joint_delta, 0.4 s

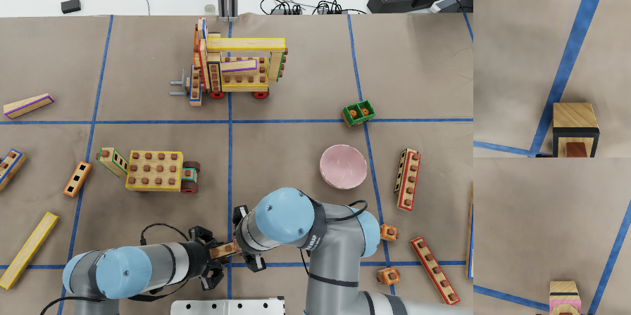R joints 15 -59 104 -80 104 156, 247 -34 62, -6 20 -98, -96 -27 0, 46. L joints -8 -114 -97 -133 -88 -191, 226 15 23, 13 -48 -87, 96 27 0, 43. Camera 186 -21 805, 35 -1 -94, -2 -100 0

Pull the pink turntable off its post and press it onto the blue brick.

R498499482518498501499 L500500500500500500460
